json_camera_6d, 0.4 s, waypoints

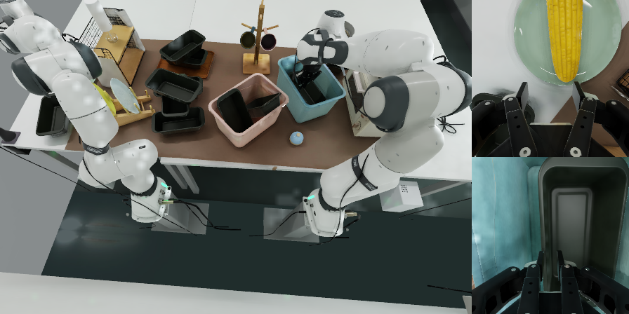R 325 -347 1067, -8 44 89, 93 -29 22, 21. L -871 -433 1115, -9 44 89, 90 -35 26, 60. Camera 951, 1 -42 -91
{"right": {"position": [0.325, -0.347, 1.067], "rotation": [-0.358, -0.848, 0.392, 0.931, -0.289, 0.225], "gripper": 0.021}, "left": {"position": [-0.871, -0.433, 1.115], "rotation": [-0.424, -0.828, 0.367, 0.901, -0.345, 0.262], "gripper": 0.060}}

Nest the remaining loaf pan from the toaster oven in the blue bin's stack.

{"right": {"position": [0.321, -0.358, 1.053], "rotation": [-0.376, -0.842, 0.386, 0.923, -0.302, 0.240], "gripper": 0.038}, "left": {"position": [-0.850, -0.353, 1.070], "rotation": [-0.342, -0.738, 0.582, 0.927, -0.164, 0.337], "gripper": 0.053}}
